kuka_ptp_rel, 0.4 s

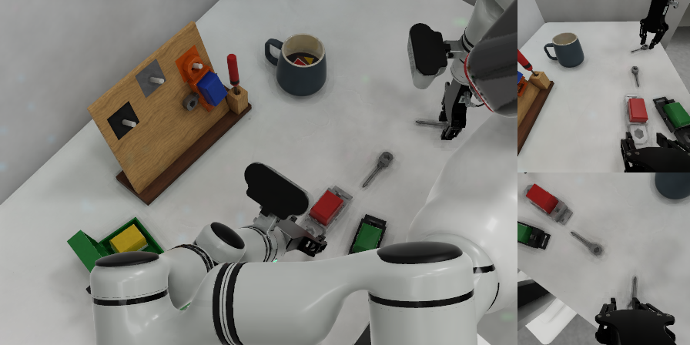R joints 29 68 24 110 53 -54 -154, 183 -265 42, -1 4 -100, 64 -77 -3, 32. L joints -54 -81 1 -87 41 -7 84, 237 54 44, 4 -57 -82, -100 -7 0, 48. Camera -31 463 1079, 33 -37 -87, -75 -66 0

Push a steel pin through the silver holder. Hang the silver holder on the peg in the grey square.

R: PTP_REL {A1 -2.81, A2 -1.61, A3 0.48, A4 0.21, A5 -1.23, A6 0.69, A7 1.93}
R: GRIP(31.6)
L: GRIP(46.9)
